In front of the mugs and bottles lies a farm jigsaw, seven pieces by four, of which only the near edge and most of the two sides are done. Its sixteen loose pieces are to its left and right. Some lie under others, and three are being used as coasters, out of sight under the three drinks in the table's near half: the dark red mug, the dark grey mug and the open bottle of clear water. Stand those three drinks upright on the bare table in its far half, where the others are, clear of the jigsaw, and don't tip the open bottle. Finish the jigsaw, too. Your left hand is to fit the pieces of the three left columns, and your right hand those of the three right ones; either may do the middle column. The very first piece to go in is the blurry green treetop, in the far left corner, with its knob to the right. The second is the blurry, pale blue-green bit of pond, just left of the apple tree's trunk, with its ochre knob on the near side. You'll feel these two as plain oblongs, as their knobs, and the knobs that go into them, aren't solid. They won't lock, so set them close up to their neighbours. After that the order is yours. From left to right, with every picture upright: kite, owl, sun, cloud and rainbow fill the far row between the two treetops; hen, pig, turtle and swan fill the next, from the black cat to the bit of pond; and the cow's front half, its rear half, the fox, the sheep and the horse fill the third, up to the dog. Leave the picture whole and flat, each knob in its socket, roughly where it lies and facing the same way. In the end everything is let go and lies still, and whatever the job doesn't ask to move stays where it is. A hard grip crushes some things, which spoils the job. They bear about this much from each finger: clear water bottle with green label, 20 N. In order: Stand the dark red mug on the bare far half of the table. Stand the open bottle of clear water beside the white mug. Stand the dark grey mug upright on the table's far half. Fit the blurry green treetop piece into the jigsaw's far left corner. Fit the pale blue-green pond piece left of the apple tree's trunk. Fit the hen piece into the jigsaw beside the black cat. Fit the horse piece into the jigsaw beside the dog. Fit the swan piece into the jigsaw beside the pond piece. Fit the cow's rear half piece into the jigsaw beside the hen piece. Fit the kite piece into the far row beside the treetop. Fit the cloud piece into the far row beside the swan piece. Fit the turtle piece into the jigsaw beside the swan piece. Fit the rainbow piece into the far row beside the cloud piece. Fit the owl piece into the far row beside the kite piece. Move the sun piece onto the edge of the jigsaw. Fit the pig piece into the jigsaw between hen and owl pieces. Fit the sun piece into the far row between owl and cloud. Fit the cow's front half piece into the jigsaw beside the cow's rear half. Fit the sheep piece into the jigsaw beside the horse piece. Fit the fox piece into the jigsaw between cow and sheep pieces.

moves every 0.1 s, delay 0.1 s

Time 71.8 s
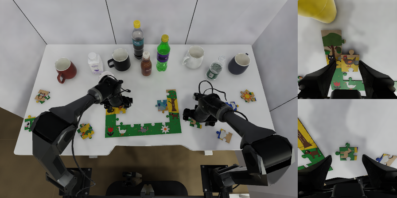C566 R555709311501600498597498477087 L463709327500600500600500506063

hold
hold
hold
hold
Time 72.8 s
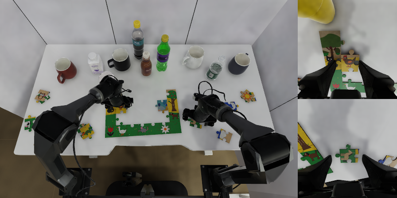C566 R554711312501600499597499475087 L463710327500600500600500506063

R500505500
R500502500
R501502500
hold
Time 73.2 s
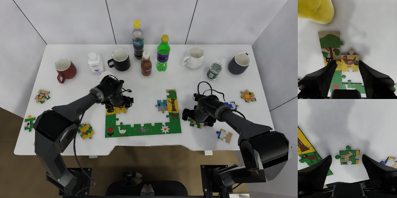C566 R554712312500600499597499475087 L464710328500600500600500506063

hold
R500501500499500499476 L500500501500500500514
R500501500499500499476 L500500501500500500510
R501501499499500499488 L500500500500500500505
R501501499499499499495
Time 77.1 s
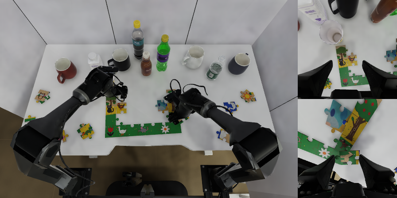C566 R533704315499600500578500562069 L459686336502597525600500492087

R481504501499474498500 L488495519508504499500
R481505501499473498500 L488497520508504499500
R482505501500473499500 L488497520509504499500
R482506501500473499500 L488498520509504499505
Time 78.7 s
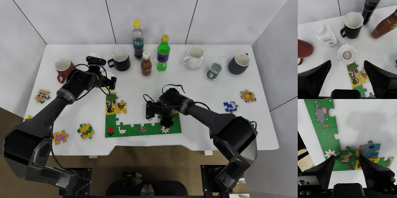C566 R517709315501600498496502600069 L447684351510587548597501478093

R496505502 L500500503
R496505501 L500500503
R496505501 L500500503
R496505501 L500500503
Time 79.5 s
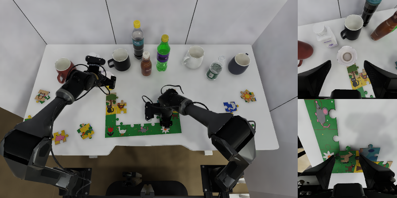C566 R516710316500600499494501600069 L448684352511586549598500478093

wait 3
L501508507
L502514514
L502517516
L502518516
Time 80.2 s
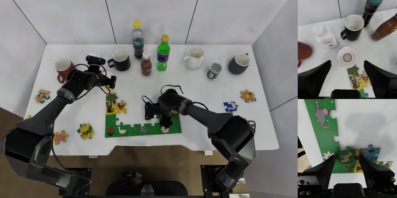C566 R516710316500600499494501600069 L448686354511586550598500478093

L503515514
L503513513
L503511511
L502508508
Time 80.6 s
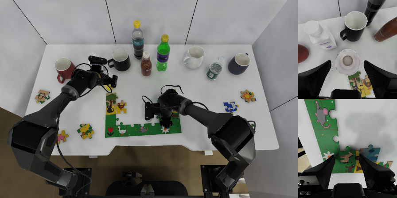C566 R516710316500600499494501600069 L448691357511586549598500478093

L502508508
L502508508
L502509508
L502509508
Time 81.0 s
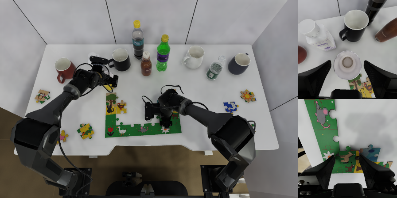C566 R516710316500600499494501600069 L448693359511586549598500478093

L501506506
L501504505
L501502504500500500495
L501502504500500500495
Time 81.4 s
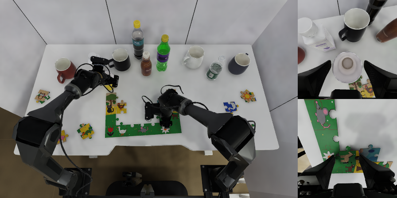C566 R516710316500600499494501600069 L449694359511586549598500478092

L501502504500500500495
L501502504500500500495
L501502502500500500495
L500501501500500500495
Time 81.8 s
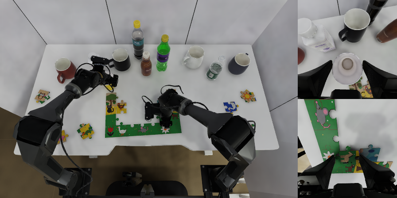C566 R516710316500600499494501600069 L449695360511586549598500478084

L500500501500500500495
L500500501500500500495
L500500500500500500495
L500500499500500500495
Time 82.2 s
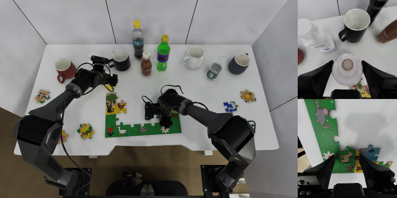C566 R516710316500600499494501600069 L449695360511586550598500478077

L500500499500500500495
L500500499500500500495
L500500500500500500495
L500500499500500500495
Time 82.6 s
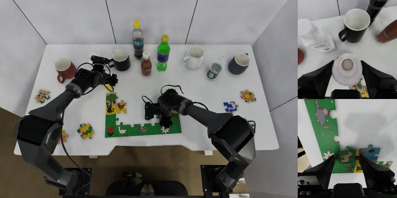C566 R516710316500600499494501600069 L449695360511586550598500478072

L500500499500500500495
L500500500500500500495
L499501500500500500507
L499500500
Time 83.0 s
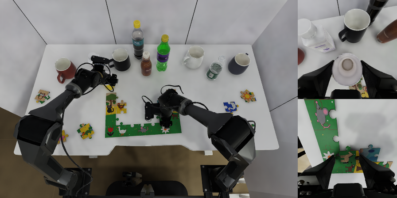C566 R516710316500600499494501600069 L449695360511586550598500478071

L500500499
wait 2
R500502501 L500496499
R499504501 L499492499
R499503501 L495491499
R499501501 L490489499
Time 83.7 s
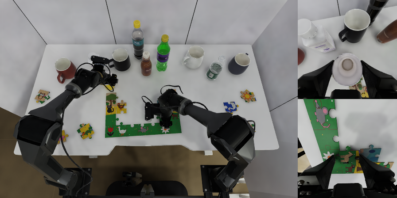C566 R516711316500600499494501600069 L449695360511586550598500478071

L483489500
L481491499
L482494498
L488496497
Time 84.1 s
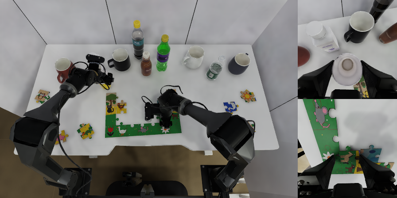C566 R516711316500600499494501600069 L443693361511586550598500478071

L491499497
L493500498
L493500498
L494499499
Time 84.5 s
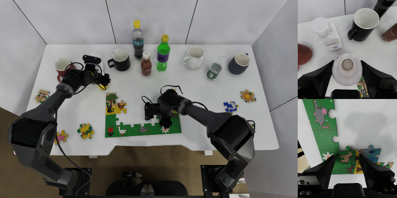C566 R516711316500600499494501600069 L440694360511587549598500478071

L497500500
L499501501
L500501501
L500502501
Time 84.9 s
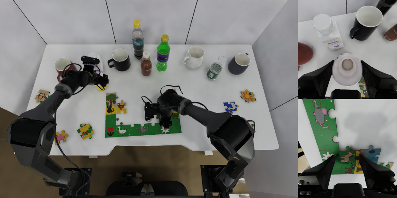C566 R516711316500600499494501600069 L439695360511586549598500478071

hold
hold
hold
hold
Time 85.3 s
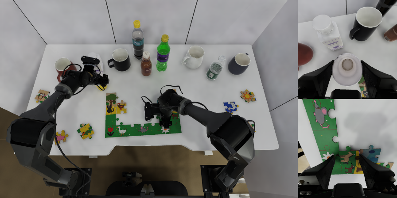C566 R516711316500600499494501600069 L439695360512586550598500478071

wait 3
R500500500500500500514 L500501499499500500527
R500500500500500500511 L500501499499500500527
R500499500500500500506 L500500499499500500515
R500498500 L500499499
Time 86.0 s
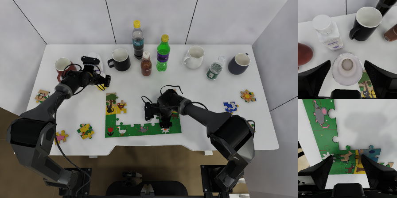C566 R516711316500600499494501600080 L439695360512586550598499478097

R500487500 L499492495
R500475500 L498484491
R500478500 L497476488
R502486499 L497472487
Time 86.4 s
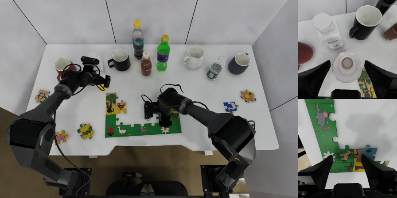C566 R515706317499600500494500600080 L439692358512587549598499478097

R502494498 L497474487
R502497497 L497483491
R502497498 L497486492
R502497498 L498487492
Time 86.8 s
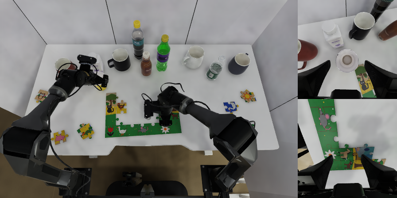C566 R515706317499600500494500600080 L438687355512586549598499478097

R501497498 L498486492
R501498499 L498486493
L498487493
L498487494
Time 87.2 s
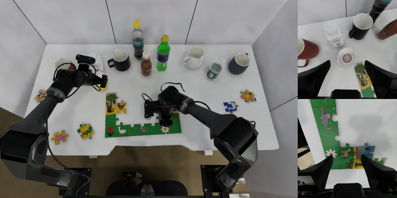C566 R516705316500600499494501600080 L438684353512587549597499478097

L498487494
L498489495
L498491497
L499493498
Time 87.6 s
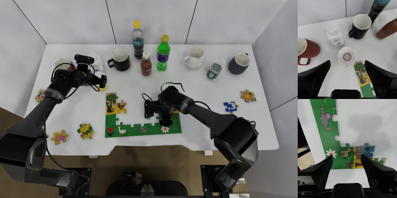C566 R516705316500600499494501600080 L438682352512587548597499478097

L499493499
L499493499
L499493499
L499494500
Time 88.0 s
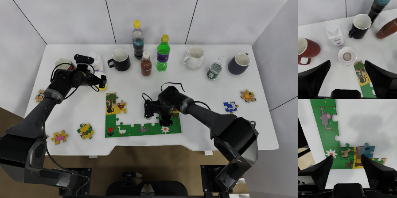C566 R516705316500600499494501600080 L437682351512587548597499478097

L499496500
L500497501
L500498501
hold
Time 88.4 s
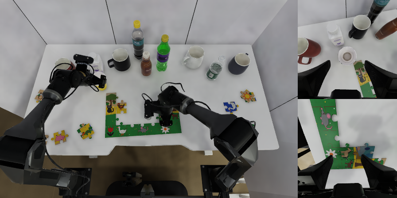C566 R516705316500600499494501600080 L437681351512587549597499478097

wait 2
R512500502 L487503495498498501494
R525500504500499499500 L475508488496496502494
R535501505 L466512483494495502491
R538502506 L464517479492495502494
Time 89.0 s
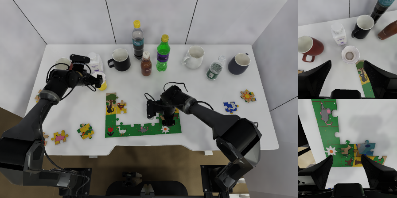C566 R520704316500600499494501600080 L433681350510587548598500481090

R538502506500498500500 L465517478492495501491
R538502507 L466517478492495500493
R537502508 L467516478492495500490
R537502507502498500500 L467517478492495500493
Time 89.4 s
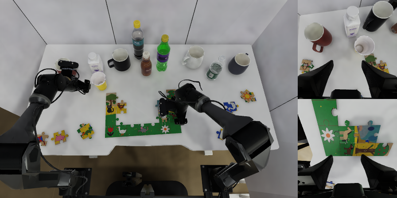C566 R533704318501600497492503600080 L420685344505590542599501487078

R537502507 L467517478492494500490
R537502507 L467517478492494499493
R538502508 L468516478492495499500
R538502507501498500500 L468516478492495499500
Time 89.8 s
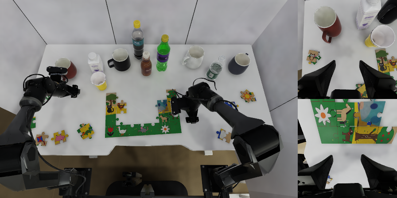C566 R545704320501600498492502600080 L408688338501593536600501494067

R538502507 L468517478492495499500
R538502507 L468517478491495499500
R537502507501498500500 L469518477491495498500
R537502506 L469519477491495498500
